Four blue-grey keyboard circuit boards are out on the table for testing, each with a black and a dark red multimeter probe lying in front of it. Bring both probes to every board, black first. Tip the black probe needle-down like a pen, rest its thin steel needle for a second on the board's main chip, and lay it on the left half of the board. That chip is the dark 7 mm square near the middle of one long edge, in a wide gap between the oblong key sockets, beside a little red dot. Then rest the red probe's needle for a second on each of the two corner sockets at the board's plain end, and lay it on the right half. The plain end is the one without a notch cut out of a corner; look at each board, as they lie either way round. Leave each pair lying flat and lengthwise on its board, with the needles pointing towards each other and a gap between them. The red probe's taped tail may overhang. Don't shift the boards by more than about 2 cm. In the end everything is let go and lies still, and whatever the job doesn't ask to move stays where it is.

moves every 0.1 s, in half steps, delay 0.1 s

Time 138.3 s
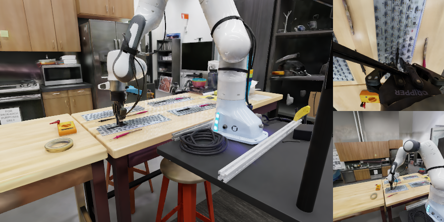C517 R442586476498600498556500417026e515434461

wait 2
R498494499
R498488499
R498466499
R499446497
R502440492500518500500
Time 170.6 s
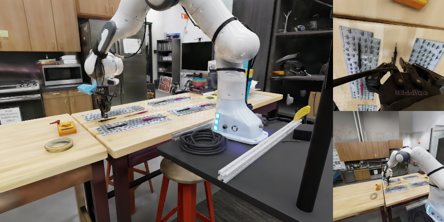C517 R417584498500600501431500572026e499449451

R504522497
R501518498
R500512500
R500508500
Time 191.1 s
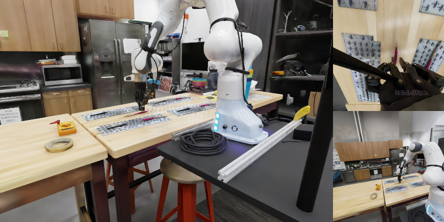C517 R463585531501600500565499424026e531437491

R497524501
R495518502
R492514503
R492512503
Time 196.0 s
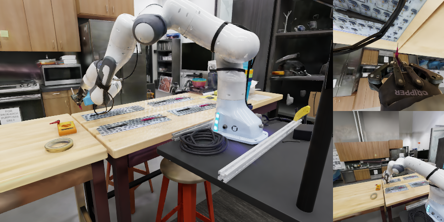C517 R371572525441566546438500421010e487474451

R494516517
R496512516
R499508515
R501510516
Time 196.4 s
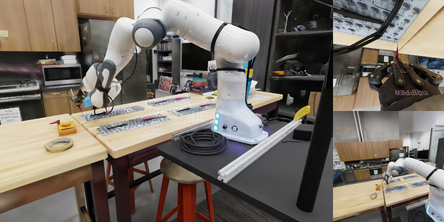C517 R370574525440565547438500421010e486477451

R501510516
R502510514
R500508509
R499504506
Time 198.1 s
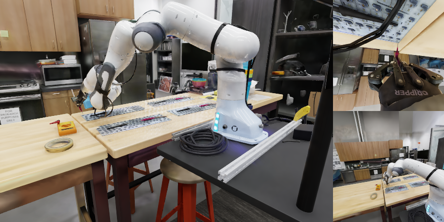C517 R370575527440564548438500422010e485480451

R505508494
R507510495
R506510496
R506512496
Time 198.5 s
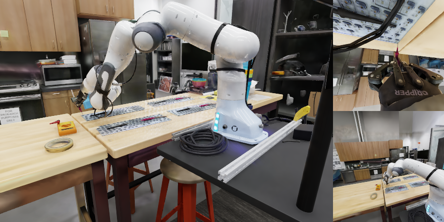C517 R370576527440564548438500422010e485480451

R507512499
R507512499
R505510498
R504508500
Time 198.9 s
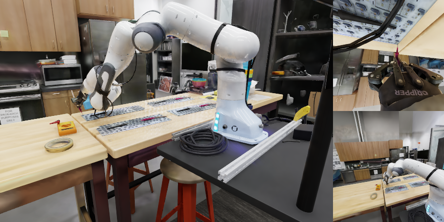C517 R370576526440564548438500422010e485480451

R504506500
R503506499
R503502499
hold
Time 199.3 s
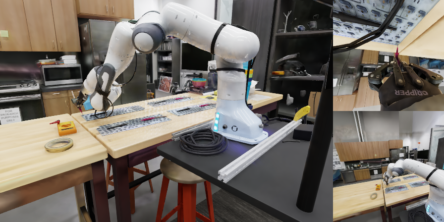C517 R370577526440564548438500422010e485480451

hold
hold
hold
hold
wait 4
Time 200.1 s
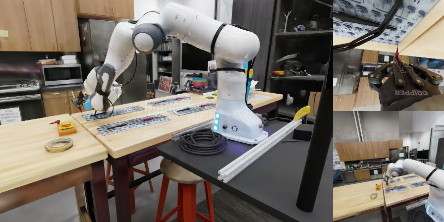C517 R370577526440564548438500422010e485481451

hold
hold
hold
hold
R500502500
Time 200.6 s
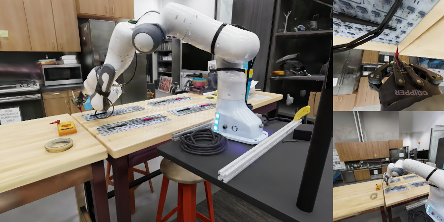C517 R371577526440564548438500422010e485480450

R500502500
R500502500
hold
hold
R500502500
R500504500
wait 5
R500500500
R500496500
R501484498
R501472498
R513470484
R523466469
R547466434
R567466404
R578468392
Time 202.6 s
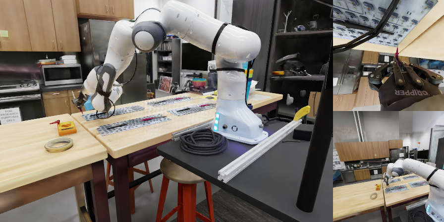C517 R373577522441564548438501422010e486478446

R582470392
R567472422
R551474454
R531478484
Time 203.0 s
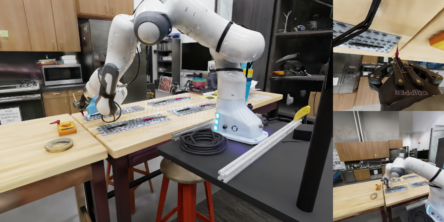C517 R382577507441565548438501422010e488473434

R518482500
R509482505
R504484502
R504484502
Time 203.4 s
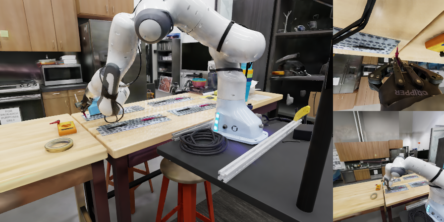C517 R385577505441565548438501422010e489472431

R504484502
R504484502
R504484502
R504484502
R502484501
R500484500
R496486498
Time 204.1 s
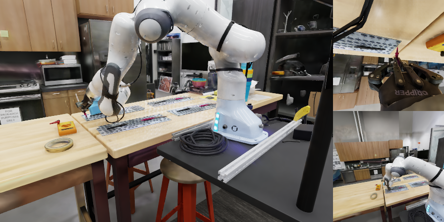C517 R386576506441564549437501422010e489471431

R495490497
R495496497
hold
R498504499
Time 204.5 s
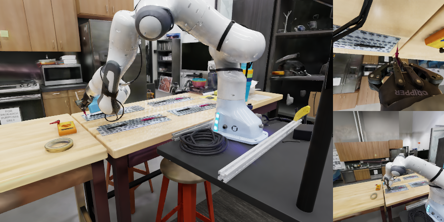C517 R385575506440564548437499422010e489470432

R500504500
hold
hold
hold
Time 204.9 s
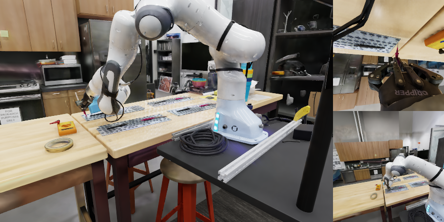C517 R385575506440564548437500422010e489469432

hold
R497502501
R497506501
R496508503
R496510503
R496512503
R496512503
R495512502
R495512502
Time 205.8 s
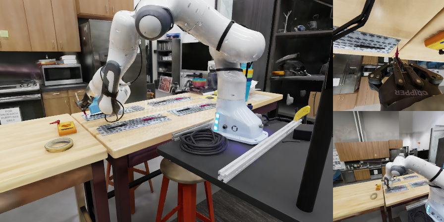C517 R386576506440565548437500422010e489470432

R494512504
R494512504
R494512504
R494512504
R494510504
R492508503
R492506503
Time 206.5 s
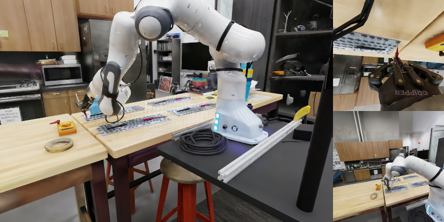C517 R386577506441565548438500422010e489470432

R492502503
R492502503
R495502502
hold
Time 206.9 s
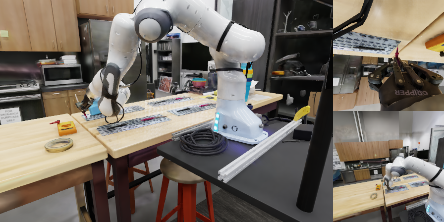C517 R385577506440564548438500422010e489471433

hold
hold
hold
hold
hold
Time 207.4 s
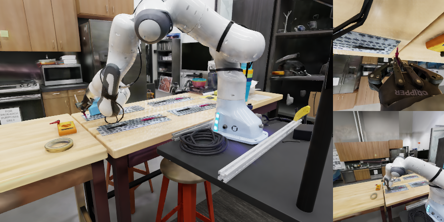C517 R385577506440564548438500422010e488472433

hold
hold
R503502499
hold
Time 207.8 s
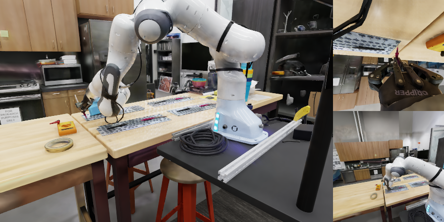C517 R385577506440564548437500422010e489472433

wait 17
R503496499
R503490499
R503470499
R504448500
R518442514494500490490
R533442524484500483490
R559460546472512472490
R582474564462524465490
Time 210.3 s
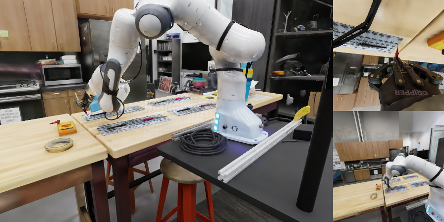C517 R387575508445568547437503422010e490467434

R591484572451550464490
R594488566446572466490
R589494559442590473490
R577500555438604480490
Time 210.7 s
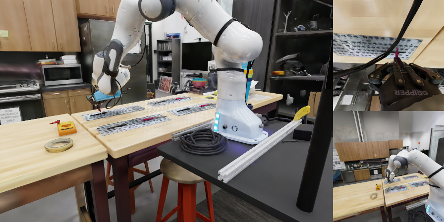C517 R403576521474587542418503443010e495455446

R574508562438614489490
R572514575438620498490
R571510586451624508490
R568510591464628513490
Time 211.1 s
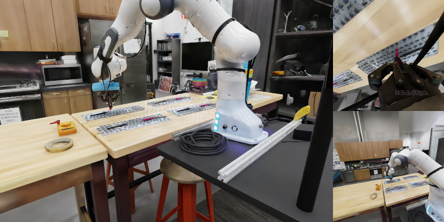C517 R419578531502598521400503497010e496453454

R565506587479628514490
R565502583490628511490
R547498567495608509490
R532496552498586508490
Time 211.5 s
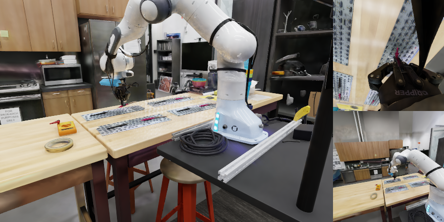C517 R434580545508599507419502558010e497455462

R506496532499554506490
R491498518499532506490
R479508510498516508490
R474518507498508508490
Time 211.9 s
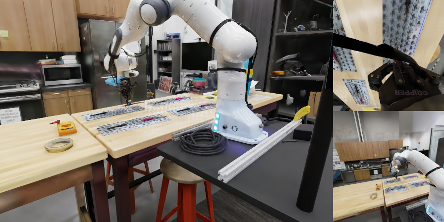C517 R440581549510599506438501579010e496456463

R474526507498504508490
R473532509498502508490
R470526510498502508490
R469518511500502509490
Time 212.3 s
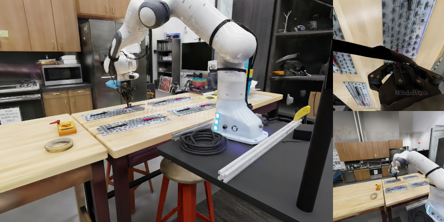C517 R441585548511599505440503580010e495458463

R468508515499502511490
R468500515501502512490
R467496512501502512490
R467496512501502512490
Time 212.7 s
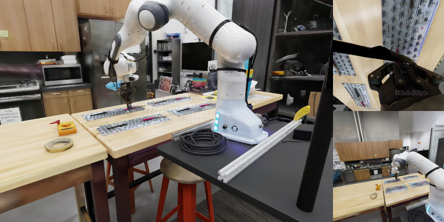C517 R441587548511599505440503580010e494460464

R469496511499502511490
R474498511500500509490
R484498510499500506490
R493500505
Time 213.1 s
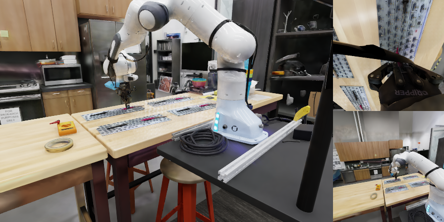C517 R438586550508600505441500581010e494460465

hold
hold
hold
hold
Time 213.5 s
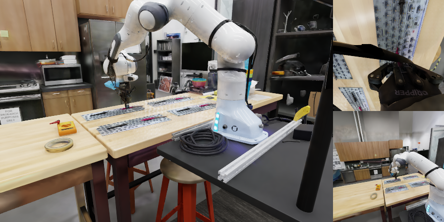C517 R437586550506600505441500581010e494460466

hold
hold
R503498499500500500516
R503498499500500500516
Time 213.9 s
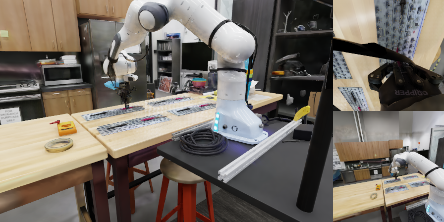C517 R437586550506600505440500580010e494461466

R503498499500500500516
R503498499500500500508
hold
hold
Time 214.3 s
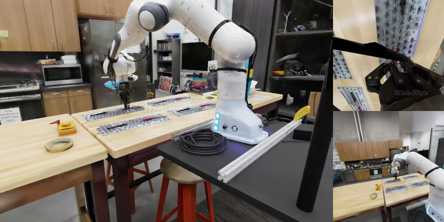C517 R437586550506600505440500580026e494460466

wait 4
R503484499500500500540
R501472498499500502540
R501440498496500503540
R501412494495500504540
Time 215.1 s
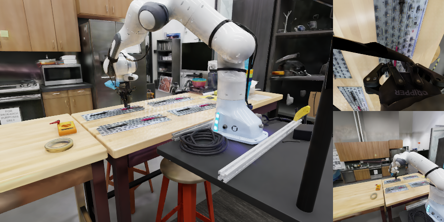C517 R437585551506600505440499580042e495460466

R504384488493500505540
R507366481491500504533
R511364479489500503524
R516368477490498502515
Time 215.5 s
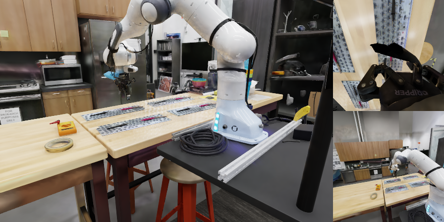C517 R435571553501600504441497581076e499453465

R518396478491498500507
R520422479494498499500
R519456480
R520480483496498494500
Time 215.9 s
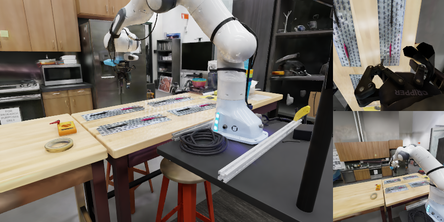C517 R434555552498600501441498581087e504445464

R519492485496498494500
R517496489499498493500
R514496489499498493500
R514494489499498493500
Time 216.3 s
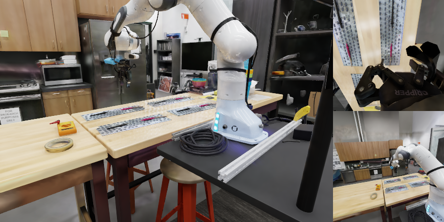C517 R435554551498600500441498580087e505444464

R512492490
R508492493
R505492496
R503496499
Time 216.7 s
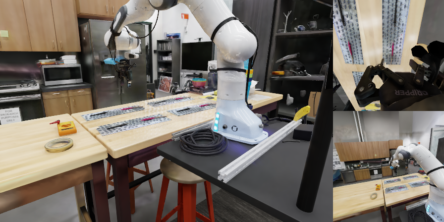C517 R436554550500600500439500579087e506443463

hold
hold
hold
hold
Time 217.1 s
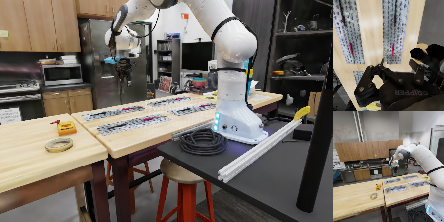C517 R437553550501600500440501580087e506442463

hold
hold
hold
hold
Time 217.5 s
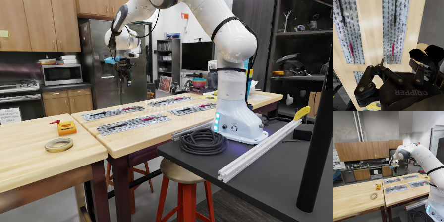C517 R437553550501600500440501580087e506442463

hold
hold
hold
hold
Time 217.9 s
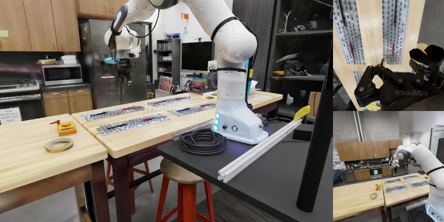C517 R437553550501600500440501580087e506442463

hold
hold
hold
hold
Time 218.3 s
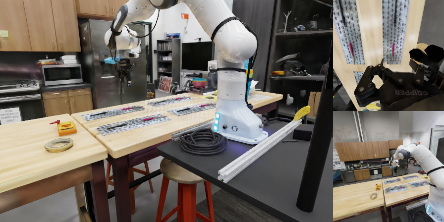C517 R437553550501600500440501580087e506442463

done
